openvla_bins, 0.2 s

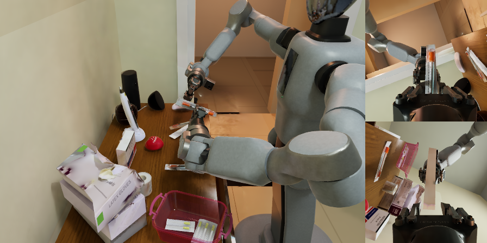R 21 -92 1068, -19 48 -86, 38 -77 -52, 43. L 51 -49 1024, 2 -47 88, -35 82 45, 24. Camera 665, 0 -86 -51

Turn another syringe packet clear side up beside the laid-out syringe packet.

127 134 138 165 123 133 109 124 144 127 84 131 119 0
